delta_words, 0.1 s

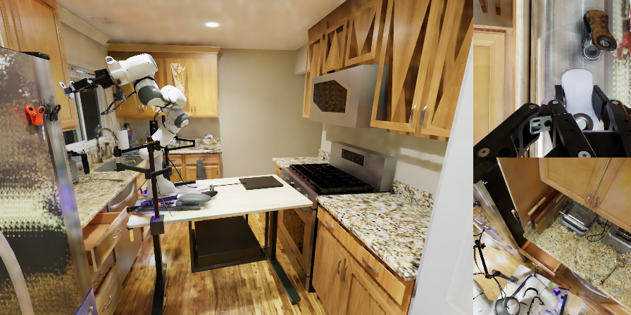R -656 -52 894, -87 37 -32, 34 -1 -94, 30. Camera 663, 0 24 97, 100 0 0

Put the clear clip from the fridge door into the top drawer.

R left 9 down 33 away 43 tipaway 3 ccw 2 tipright 7 close 30
